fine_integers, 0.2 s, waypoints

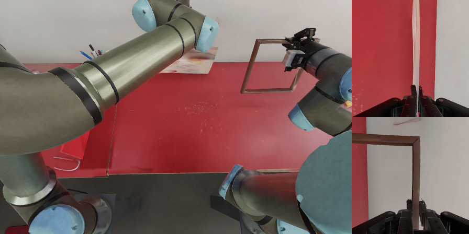R 570 -410 295, 90 0 -43, 43 0 90, 14. L 641 -9 186, 11 0 -99, 99 0 11, 3. Camera 89 8 746, 40 -2 -92, -2 -100 1
57011,-41016,29496,15304,15332,9640,1393,64122,-903,18592,21673,21670,1208,266

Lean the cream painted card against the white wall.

57013,-41016,29513,15290,15328,9659,22,64118,-926,18551,21701,21697,1162,3509
